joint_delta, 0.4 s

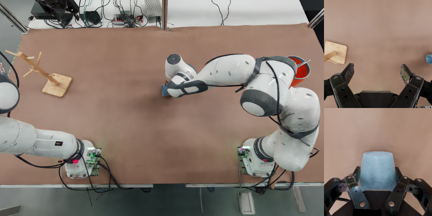R joints 55 35 -5 -107 2 142 134, 405 -35 25, 0 -1 -100, -99 -11 0, 71. L joints -6 -1 0 -92 -2 95 -4, 564 469 466, 4 -5 -100, -2 -100 5, 84. Camera -105 25 1037, 35 1 -94, -1 -100 -1

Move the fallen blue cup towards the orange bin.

R503499500499506503499460
